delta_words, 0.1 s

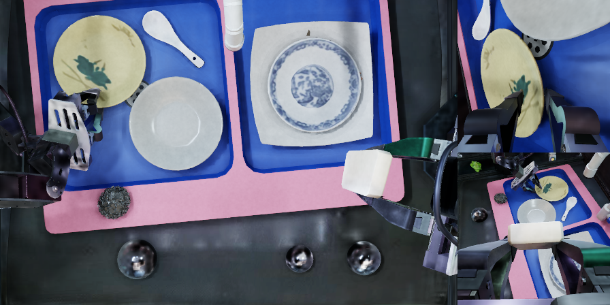R 156 499 -27, -74 64 18, 24 0 97, 36. L -230 830 89, 16 71 69, -6 70 -71, 23. Camera 859, 1 100 -1, 100 -1 0

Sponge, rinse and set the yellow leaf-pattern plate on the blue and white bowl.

R right 0 tipaway 0 close 36 L left 8 down 4 away 11 tipaway 2 cw 1 tipleft 3 close 4
